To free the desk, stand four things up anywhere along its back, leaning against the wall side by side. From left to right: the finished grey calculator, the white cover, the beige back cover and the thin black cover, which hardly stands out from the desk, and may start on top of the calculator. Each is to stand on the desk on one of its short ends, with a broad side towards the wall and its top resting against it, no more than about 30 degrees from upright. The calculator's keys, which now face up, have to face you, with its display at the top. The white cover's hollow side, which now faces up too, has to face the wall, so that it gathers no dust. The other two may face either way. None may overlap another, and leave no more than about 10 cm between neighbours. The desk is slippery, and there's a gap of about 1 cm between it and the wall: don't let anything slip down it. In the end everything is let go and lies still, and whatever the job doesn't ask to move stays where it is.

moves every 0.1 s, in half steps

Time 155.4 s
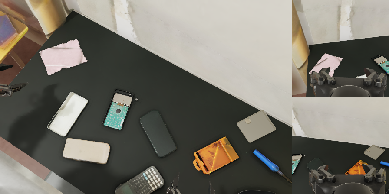C568 R535723279521556580596502473090e471657143 L398725362561559553568496427089e320681241

R498504501498496497500
R498508501494494495500
R496516505487486487500
R493522507480480482500
R488522511479476480500
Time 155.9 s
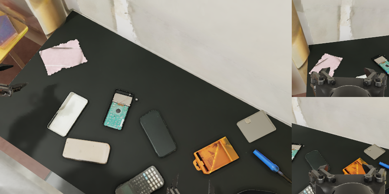C568 R535726280520563576598490483090e478655143 L398725362561559553568496427089e320681241

R487524509478474479500
R486526507478474479500
R482526510479472480500e587464510
R482526510480470482500e593462516
R480526506478470481500
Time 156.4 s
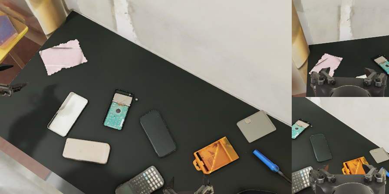C568 R532733281516573567595471509090e497648146 L398725362561559553568496427089e320681241

R483526504478470481500
R480524509480468482500
R480526506480468485500
R476526504480468485500e587468542
R481526504480468485500e586468548
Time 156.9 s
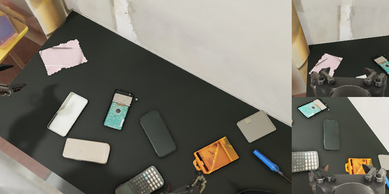C568 R528739281511582556584462539090e516642154 L398725362561559553568496427089e320681241

R476528504479466488500
R476526504481466486500
R478526503481466486500
R472526502482466488500
R475526503483464490500
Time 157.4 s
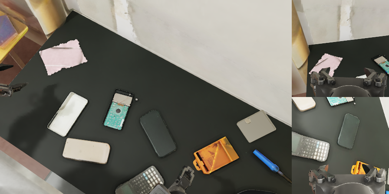C568 R522746281507590544563462568090e533638167 L398725362561559553568496427089e320681241

R474528501483464492500
R475526503484464491500
R472524502484464491500
R470526502483464492500
R470526502484462494500
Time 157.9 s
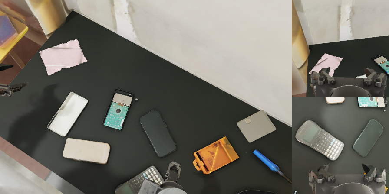C568 R516752281501595531536471589090e545637182 L398725362561559553568496427089e320681241

R470526502484462494500
R468526500485464496500
R464526500486462497500
R463526496486462497500
R465526495486462497500
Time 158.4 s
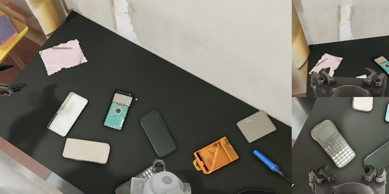C568 R508759280497598518504482598090e554638200 L398725362561559553568496427089e320681241

R462528494486462500500
R463528496486462500500
R465526495487460502500
R465524495487462502500
R482516498493478500500
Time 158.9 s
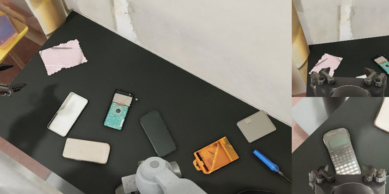C568 R500764278492600505475493597090e558638217 L398725362561559553568496427089e320681241

R480512499494480502500e503508537
R479514495492478503500
R483512500494478502500
R490508500496484501500
R490506500497486502500
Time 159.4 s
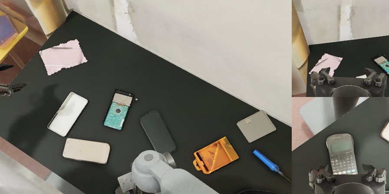C568 R495767278490599498458497591090e559640227 L398725362561559553568496427089e320681241

R489508498495486503500
R491508497494486502500
R491508497494484502500
R489508498495484503500
R494506499498492501500
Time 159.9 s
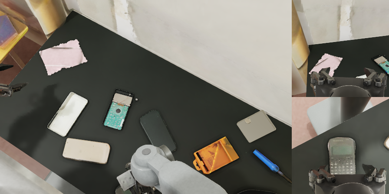C568 R493769277488599493448500585090e559640232 L398725362561559553568496427089e320681241

hold
hold
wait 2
R499506498
R499510498
R501510497
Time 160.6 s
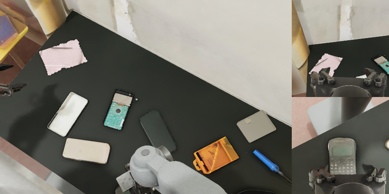C568 R492770277488599493447500585090e559641233 L398725362561559553568496427089e320681241

R503510498
R503512498
R503514498
R503514498500502500500
R503514498
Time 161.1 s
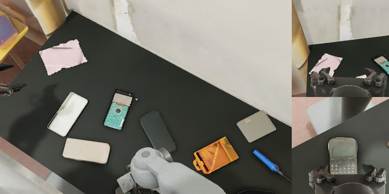C568 R493773276488599493448500585090e559642234 L398725362561559553568496427089e320681241

R502514496
R502510496
R502510499
R503512501
R503514498499502498500
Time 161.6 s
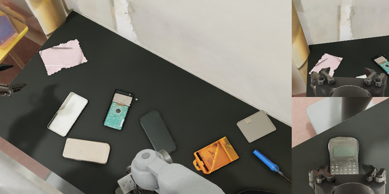C568 R493775276488599493448500585090e558643235 L398725362561559553568496427089e320681241

R502514496
R501514497
R502514499
R502514499
R502514499
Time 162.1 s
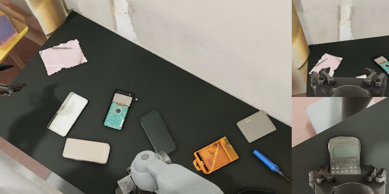C568 R493779275488599493448500586090e558645236 L398725362561559553568496427089e320681241

R502510499
R503510501
R501512502
R500514500
R500514500
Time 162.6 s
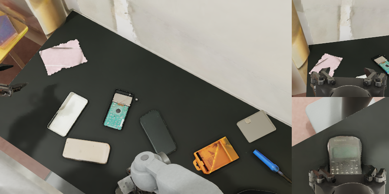C568 R493781275488599493448500586091e558646237 L398725362561559553568496427089e320681241

R500500500
R500500500
R500498500
R502496499
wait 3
R502498499
R502496499
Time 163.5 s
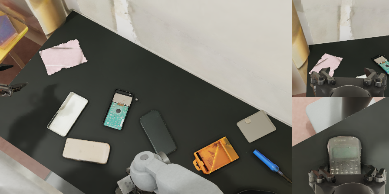C568 R493780275488599493448500586091e558646237 L398725362561559553568496427089e320681241

R500496500500500500473
R500498500500500500473
R500500500500500500480
R500500500500500500480
R500500500500500500480
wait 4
R500492500
R500484500
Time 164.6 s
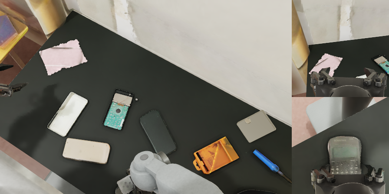C568 R493779275489599493448501586083e558645237 L398725362561559553568496427089e320681241

R503468505500504500490
R504458509500506500490
R513462530502518499490
R521470541502528496490
R528478551501534494490
